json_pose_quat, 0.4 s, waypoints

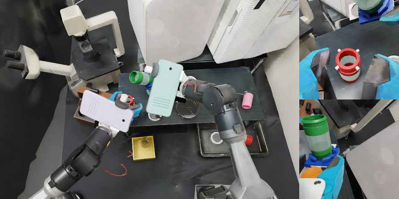R 399 -76 282, 58 50 -64, 81 -30 50, 63. L 356 24 223, 77 -37 -53, -46 -88 -5, 66. Camera 57 -44 910, 40 -2 -92, -5 -100 0
{"right": {"position": [0.399, -0.076, 0.282], "rotation": [0.001, 0.686, 0.590, 0.424], "gripper": 0.063}, "left": {"position": [0.356, 0.024, 0.223], "rotation": [0.094, 0.845, -0.222, 0.478], "gripper": 0.066}}

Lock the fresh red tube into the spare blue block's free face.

{"right": {"gripper": 0.022}, "left": {"position": [0.355, 0.022, 0.179], "rotation": [0.144, 0.817, -0.238, 0.505]}}
